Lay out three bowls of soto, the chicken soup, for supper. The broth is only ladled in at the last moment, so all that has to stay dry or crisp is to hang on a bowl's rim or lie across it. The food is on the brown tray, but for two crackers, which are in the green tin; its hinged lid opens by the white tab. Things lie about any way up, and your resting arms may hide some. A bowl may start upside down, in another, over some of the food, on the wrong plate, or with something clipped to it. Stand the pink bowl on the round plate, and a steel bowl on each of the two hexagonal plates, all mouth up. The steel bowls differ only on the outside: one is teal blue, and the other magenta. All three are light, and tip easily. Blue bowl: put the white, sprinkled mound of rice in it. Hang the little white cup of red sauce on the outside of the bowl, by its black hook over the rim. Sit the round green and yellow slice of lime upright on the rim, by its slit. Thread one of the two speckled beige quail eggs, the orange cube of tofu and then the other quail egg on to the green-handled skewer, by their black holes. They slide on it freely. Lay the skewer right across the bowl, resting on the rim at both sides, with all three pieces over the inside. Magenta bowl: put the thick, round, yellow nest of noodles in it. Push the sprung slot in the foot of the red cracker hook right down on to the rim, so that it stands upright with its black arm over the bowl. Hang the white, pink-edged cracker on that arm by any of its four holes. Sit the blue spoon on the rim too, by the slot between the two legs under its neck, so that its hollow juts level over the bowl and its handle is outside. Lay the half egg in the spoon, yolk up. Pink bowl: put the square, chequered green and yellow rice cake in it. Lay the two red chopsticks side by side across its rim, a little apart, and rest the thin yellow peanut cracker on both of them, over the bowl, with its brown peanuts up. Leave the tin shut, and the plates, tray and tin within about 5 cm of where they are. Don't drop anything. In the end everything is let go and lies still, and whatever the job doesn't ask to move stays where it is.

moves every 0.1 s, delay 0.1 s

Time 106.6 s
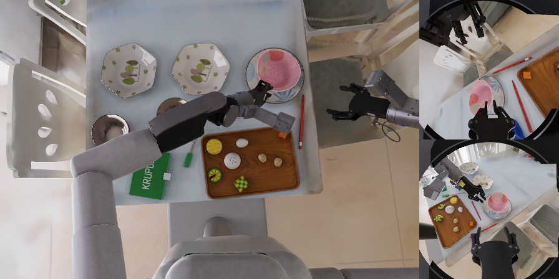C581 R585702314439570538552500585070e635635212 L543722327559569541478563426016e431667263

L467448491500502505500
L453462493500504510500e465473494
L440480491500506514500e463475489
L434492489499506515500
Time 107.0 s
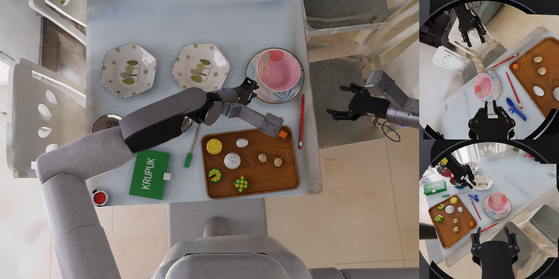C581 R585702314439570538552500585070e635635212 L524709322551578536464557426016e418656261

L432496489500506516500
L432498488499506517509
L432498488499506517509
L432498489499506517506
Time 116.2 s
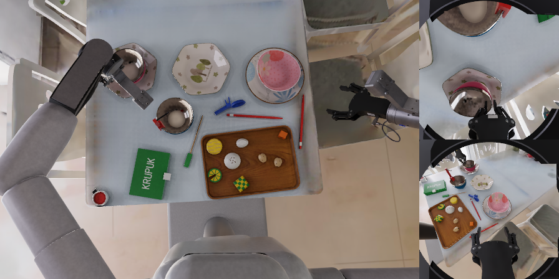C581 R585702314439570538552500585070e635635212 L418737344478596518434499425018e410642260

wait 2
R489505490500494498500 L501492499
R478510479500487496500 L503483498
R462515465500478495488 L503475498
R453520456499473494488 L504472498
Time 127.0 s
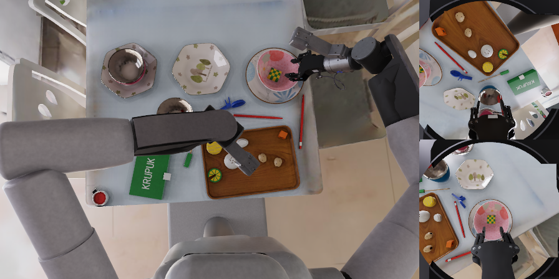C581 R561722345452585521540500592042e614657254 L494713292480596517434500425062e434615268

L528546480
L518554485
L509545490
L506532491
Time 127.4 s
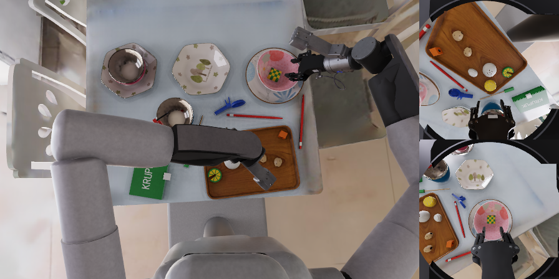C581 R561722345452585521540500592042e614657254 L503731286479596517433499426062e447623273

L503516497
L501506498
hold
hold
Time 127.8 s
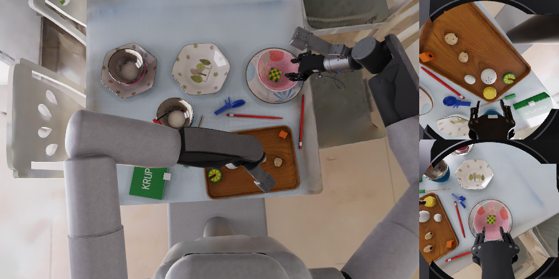C581 R561722345452585521540500592042e614657254 L503735285479596517433498426062e449629274

hold
L498511502
L495521504
L494524503
L495522502
L496516501e495517500
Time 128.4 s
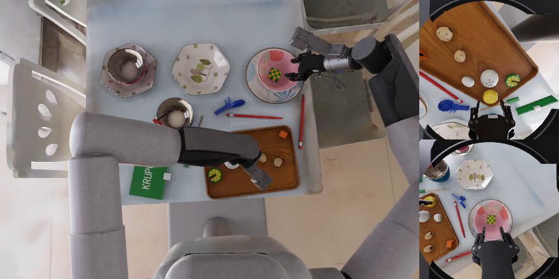C581 R561722345452585521540500592042e614657254 L502743288479596518433499426062e448633274

L497512500e494515500
L499509499
L500506501
L500503500500500499460
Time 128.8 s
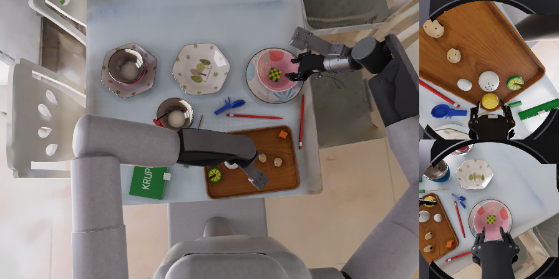C581 R561722345452585521540500592042e614657254 L501747288479596517433499426062e448637274

L500501500500500499460
L500500499499500500460
L500500499500500500460
L500500500500500500460
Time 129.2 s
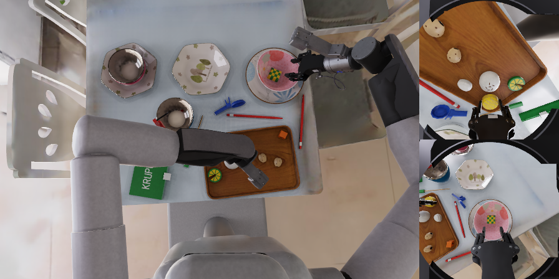C581 R561722345452585521540500592042e614657254 L501747288479596518433499426052e447637274

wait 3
L500488499
L500475500
L498458504500502500490
L495448507501503499490
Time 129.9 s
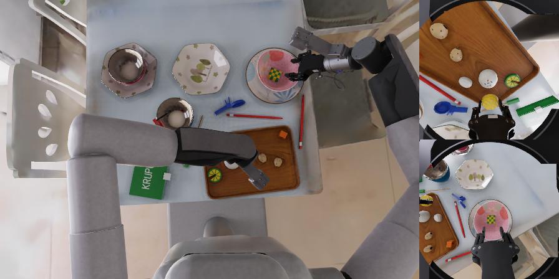C581 R561722345452585521540500592042e614657254 L500739287478596516432497426052e445631273

L493440511502504499490
L491436512501505500490
L483440522501508499490
L474447530502509499490
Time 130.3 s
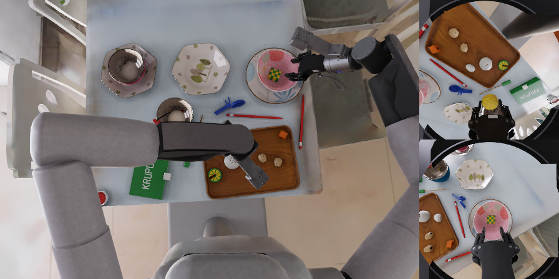C581 R561722345452585521540500592042e614657254 L496715292481597518426498433052e437615268

L461465538502510500490e468467476
L455481542502512500490e470476477
L448491545501511501490
L448496545501511500490
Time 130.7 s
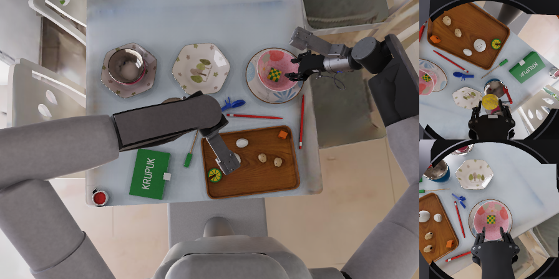C581 R561722345452585521540500592042e614657254 L480706308485596522414498448052e425606261

L449499545501511500490
L449500544500511500490
L450500544500511500490
L449500543500511500490
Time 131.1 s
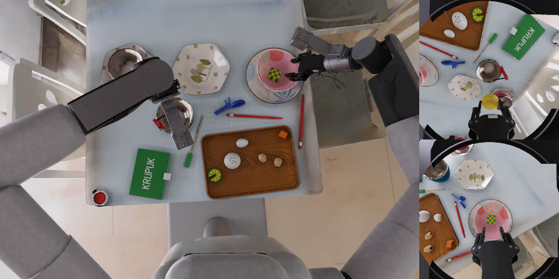C581 R561722345452585521540500592042e614657254 L460705327489596525406499466052e416609257

L449501543500512500490e485523500
L449501543500512500490e489527504
L453511541500510498490
L456519540500510499490
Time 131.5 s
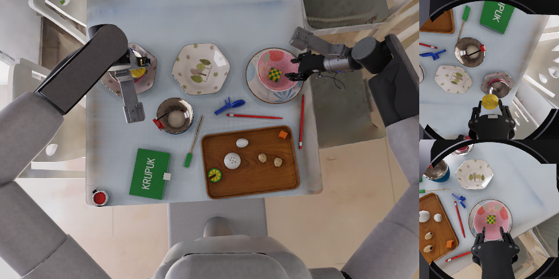C581 R561722345452585521540500592042e614657254 L440706345495596528401499485052e413617258

L467536527499507500490
L480548518499504500490
L491544508499503500490
L494532504
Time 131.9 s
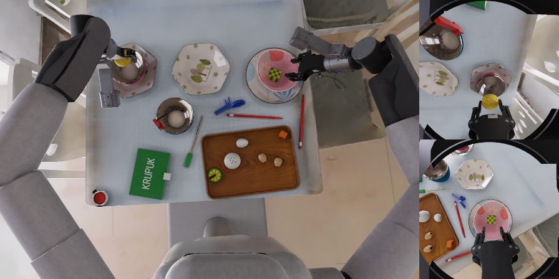C581 R561722345452585521540500592042e614657254 L430722353497596527400498494052e416627263

L497515502
L499505501
hold
hold
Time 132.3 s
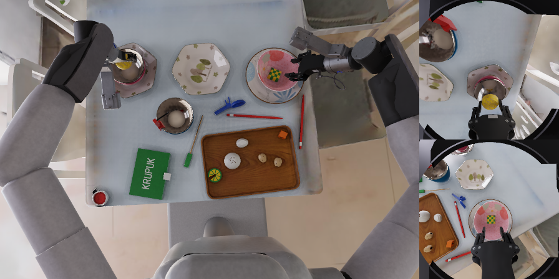C581 R561722345452585521540500592042e614657254 L429725354497596527400498494052e417631264

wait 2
L499508500502501500490
L499516501504501500490
L499523497
L500524497
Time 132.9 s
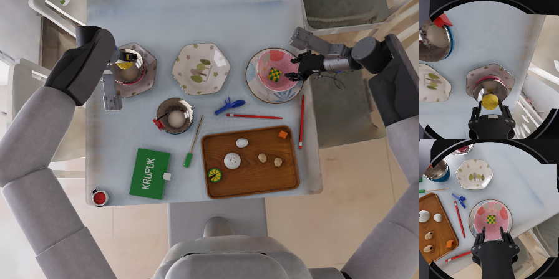C581 R561722345452585521540500592042e614657254 L429730355497595531400499495052e417633264

L500524498
L500523499
L499521499
L499519499
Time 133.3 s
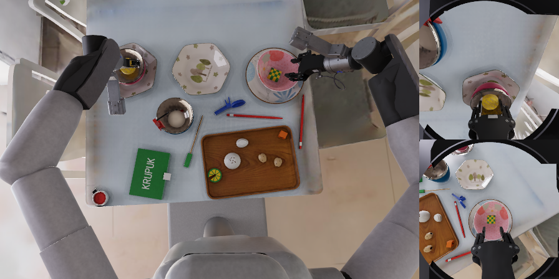C581 R561722345452585521540500592042e614657254 L429739354497595531400499495052e419638265

L500513500
L500508500
L500503500
hold
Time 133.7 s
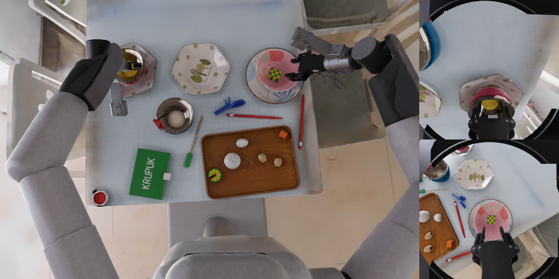C581 R561722345452585521540500592042e614657254 L429743354497595531400499495052e420641266

L499500500500499500514
L499500500500499500505
hold
hold
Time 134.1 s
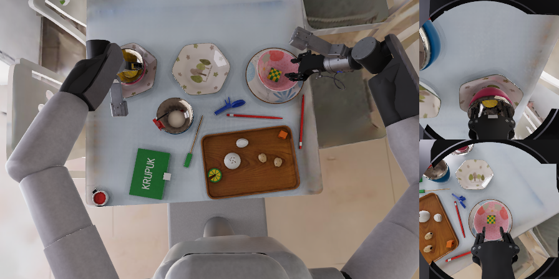C581 R561722345452585521540500592042e614657254 L429743354497595531400499494057e420641266

hold
hold
R486500495500502501500 L500492498
R472499490501504502500 L500483497
R453499481502504503491 L501474497
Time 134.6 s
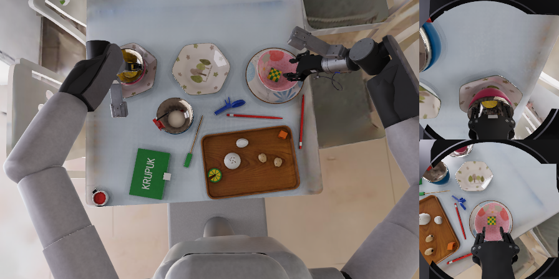C581 R555721344452584524543499590042e614658253 L429741353496595530400498494056e418638265

R443499475503505504491 L502470496
R436501472503505505486 L502463495
R435503471502505506490 L501458494
R433505471502505506494e480542492 L501463496
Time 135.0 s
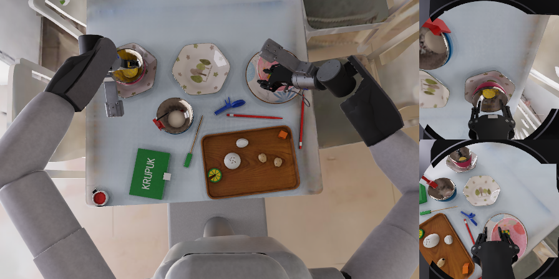C581 R532721335450580533552498585026e612667249 L429727350496595530400498494056e414631262

R433508471503506506500e472548491 L502471497
R431512469502506507500 L502484498e494496495
R431515468501505507500 L501493500e497501498
R434514470502505506500
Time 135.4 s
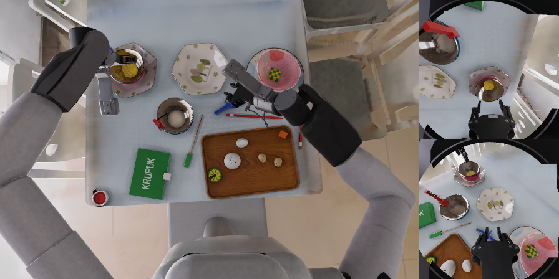C581 R506724326448574543561497579025e600684246 L429720350497595531400499494056e411627259

R437514471501505506500
R452511477500504505500
R465508483500502504500
R483505491
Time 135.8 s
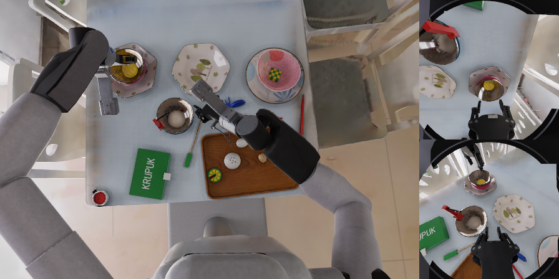C581 R487728318447570548566499575025e587696241 L429720350497595531400499494056e410627259

R493503495
hold
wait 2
R494509505
R488516510
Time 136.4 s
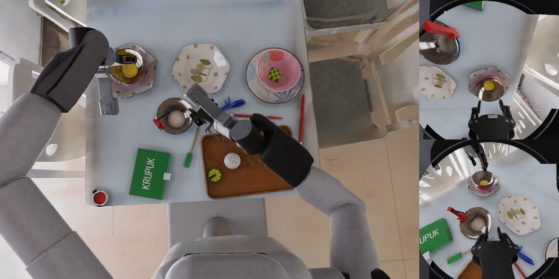C581 R485730318446570548566500575025e584697241 L429720350497595531400499494056e410627259

R487517509
R488514509
R491510507
R493507505
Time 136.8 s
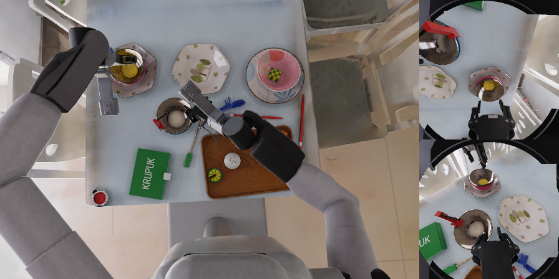C581 R481736321446570547566500575025e581697243 L429720350497595531400499494056e410627259

R495505504
R496504503e499496507
R496503503500500500484e500495508
R498503504500500499484
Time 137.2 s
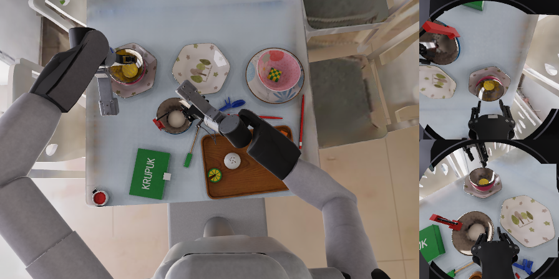C581 R479738322446570547566500575020e580697244 L429720350497595531400499494056e410627259

R500501502500500499481
R499500500500500500489
hold
hold
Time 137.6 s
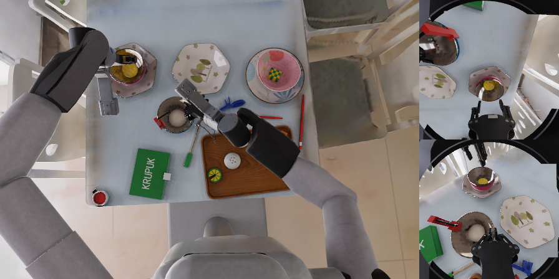C581 R479739323447570547566500575005e579696246 L429720350497595531400499494056e410627259

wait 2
R500486501
R500473501
R509460516501507501496
R518456528502513501496
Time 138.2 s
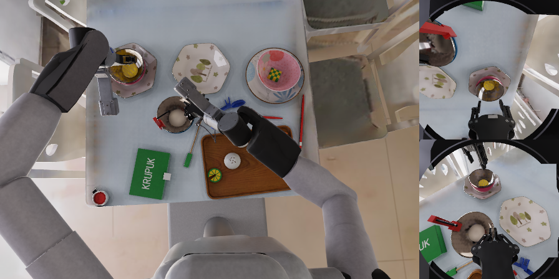C581 R481731324449571549569500573005e577696245 L429720350497595531400499494056e410627259

R524471534501521501496
R525488535500527502496
R524499533499530502496e462510490
R525501532499530502496e462503497
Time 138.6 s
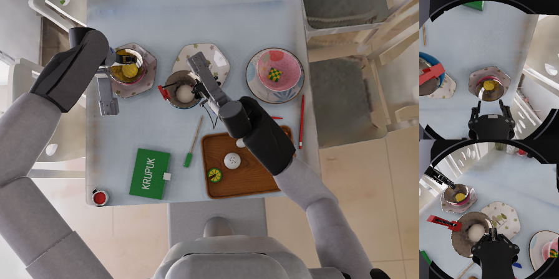C581 R492724340471570565591499542005e566699244 L429720350497595531400499494056e410627259

R526501534499528501496
R526503535499527501496
R520508529500517501496
R513510522500507501496e508490518
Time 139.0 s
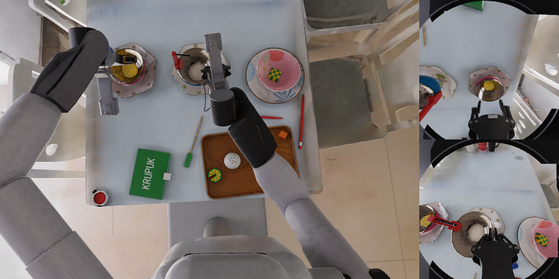C581 R502725353494570571600500509005e555698244 L429720350497595531400499494056e410627259

R510506512e513493514
R508499507
R501497502
R500498502
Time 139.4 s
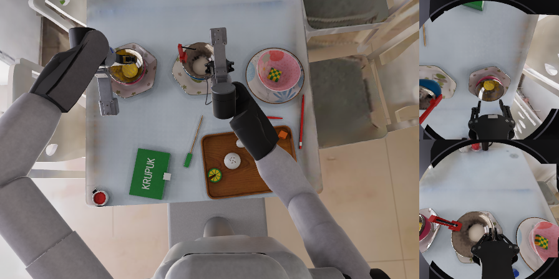C581 R505727356496570571600500506005e556696248 L429720350497595531400499494056e410627259

R501499502
R501498501
R500498501
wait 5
R501508501497500501496
R502516501493500502496
R502520500495500502496
R501519501e510497505
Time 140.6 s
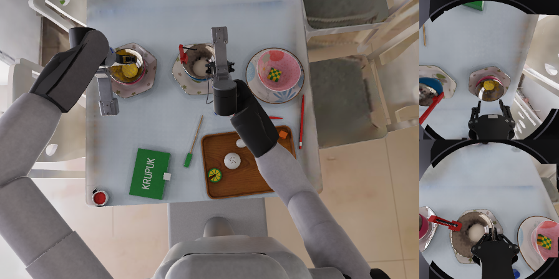C581 R505732356494574567600502506005e557696249 L429720350497595531400499494056e410627259

R501516500e511497506
R504511500
R502504501
R500502500
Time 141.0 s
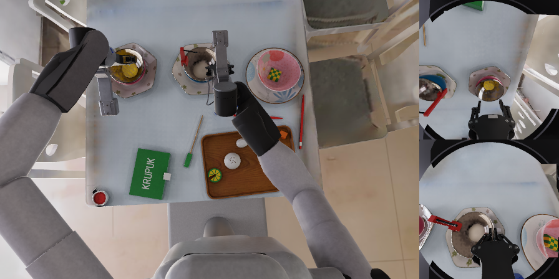C581 R505737356494574567600502506005e559695250 L429720350497595531400499494056e410627259

hold
hold
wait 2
L512498501503503500492
L524495501507506499492
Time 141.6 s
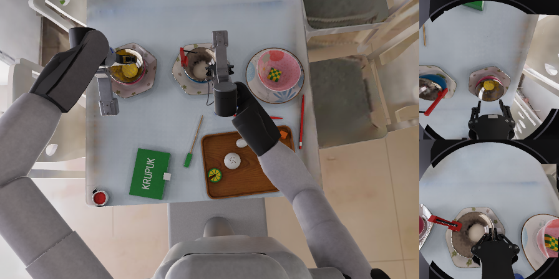C581 R505737356494574567600502506005e559695250 L430720350497595532400498495054e410627259

L541492501512509498480
L551489502515510498483
L559494500515512498484
L560498500516513498491
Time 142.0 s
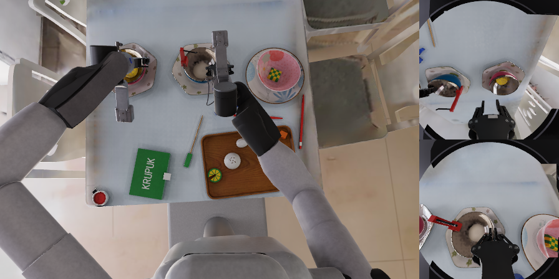C581 R505737356494574567600502506005e559695250 L450716352505586551400500509031e407627257

L556504499515512498495e500516502
L553509497513511498500e503521505
L540510497509508498500
L528508497506506498500
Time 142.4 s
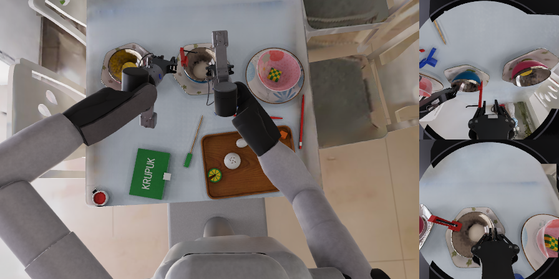C581 R505737356494574567600502506005e559695250 L470718352515574565403499524027e408631258

L513503499503503499500
L504502498
hold
hold
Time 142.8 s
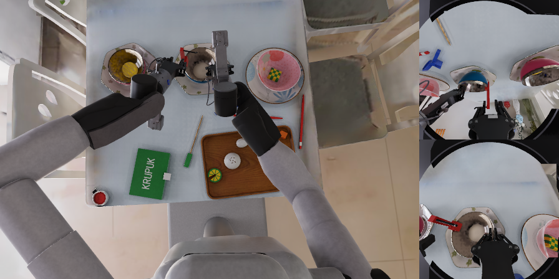C581 R505737356494574567600502506005e559695250 L473719352518572567404499527027e410633260

L506507506499496501500
L509513512498493501500
L510510510498495500500
L505508509
L502508509
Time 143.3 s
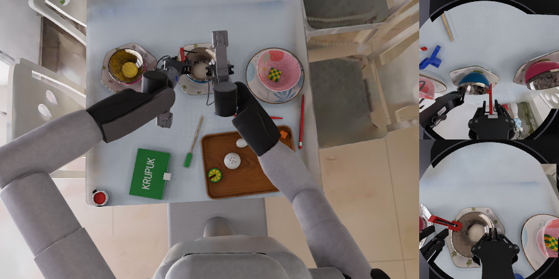C581 R505737356494574567600502506005e559695250 L476723355513574566402499520027e415635263

L502509508
L501506505500499500500
L500505504
L500505505
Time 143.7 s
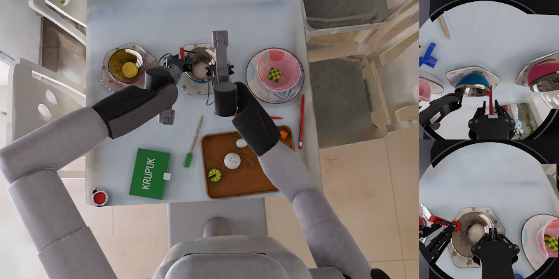C581 R505737356494574567600502506005e559695250 L476726357512574566402499520027e417637264

L500504505
L501503504
L501504504
L500504504500500500487
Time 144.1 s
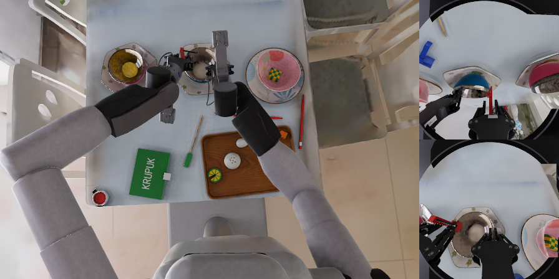C581 R505737356494574567600502506005e559695250 L477727359512574566402499520027e418638265

L500503504500500500487
L499501502500500500479
L500501500500500501485
L500501500500500500492
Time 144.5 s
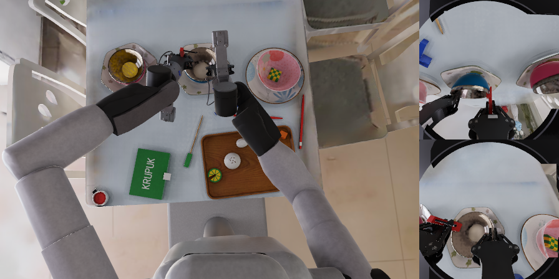C581 R505737356494574567600502506005e559695250 L477728360512574566402499519010e419639265

L501501500500500500492
L500501500500500500492
hold
L500495500
L500489501
L501486501
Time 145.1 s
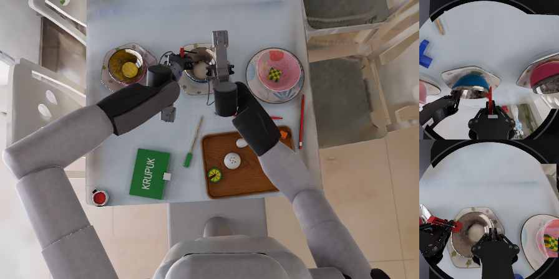C581 R505737356494574567600502506005e559695250 L476727359512575565402498520010e419638265

L501484502
L501484502
L501485502
L500490502
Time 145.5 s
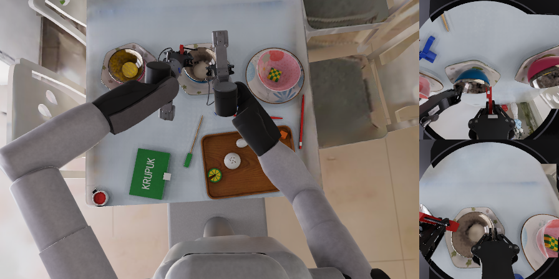C581 R505737356494574567600502506005e559695250 L477721360512575565402499520010e418636265

L499495502
L499498501
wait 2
L499498501
L499498501
hold
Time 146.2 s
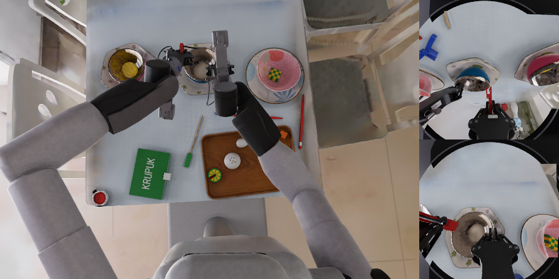C581 R505737356494574567600502506005e559695250 L477720360512574566402499520010e418635265

hold
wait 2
R500500500500500500514 L493492501500501500492
R500500500500500500514 L485483501500503500492
R500500500500500500511 L461483504502507499492
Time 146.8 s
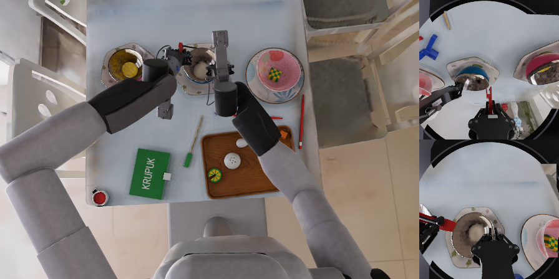C581 R505737356494574567600502506015e559695250 L475717360514575565402499522010e414633262

L443489506502511498492
R500493495e507497504 L428497505501511499492
R501485491e509499502 L428498506501511500492
R503477490 L428503505501511500492
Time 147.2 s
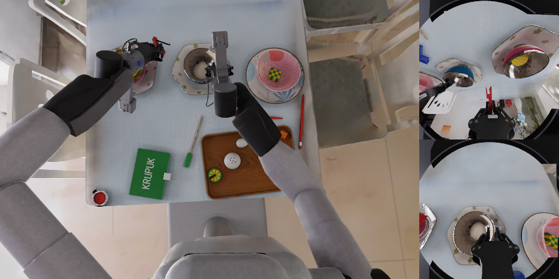C581 R505734354494574567600502506017e560695250 L452714362529572563409501541010e405631255

R501477487 L428507506501511499492e490513491
R501472482 L430511506501510499492e498519499
R501467479 L435515505501509499492
R499471483 L451512504501506500492
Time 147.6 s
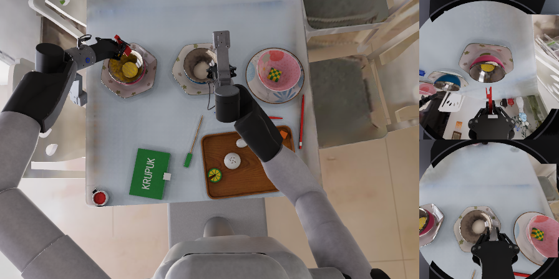C581 R506722348495574567600501506017e561697248 L426715364543569558418503557010e403636254

R499479487e501500500 L464512502500504501492
R500490492e504498503 L484508501
R501496499 L493506501
L500503499
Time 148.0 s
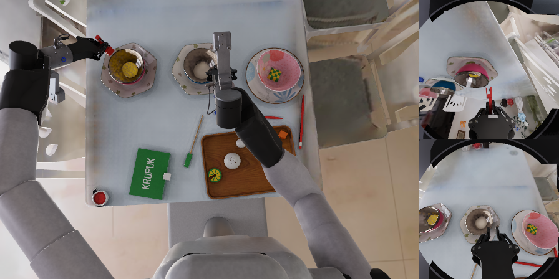C581 R505717344494574567600503506017e561697247 L418718365544570557420502560010e407641257

L500502499
L500502499
L500502499
L500502499
L500502499
L500502499
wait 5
L500506499
L500512499499500501492
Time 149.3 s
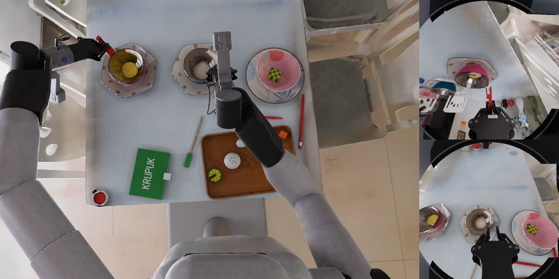C581 R505717344494574567600502506017e561697247 L418719365544570556420502560010e408642257

L499513499
L500511500
L499510500
L500510500
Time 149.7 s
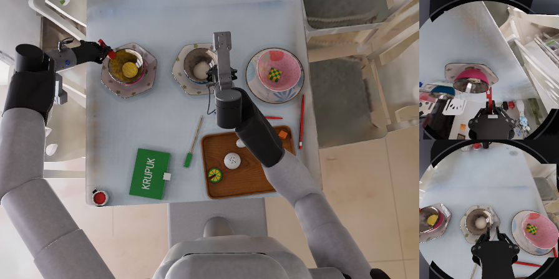C581 R505717344494574567600502506017e561697247 L417724364543571556420502560010e409645258

L501509500
L501509500
L501507500
L501506500
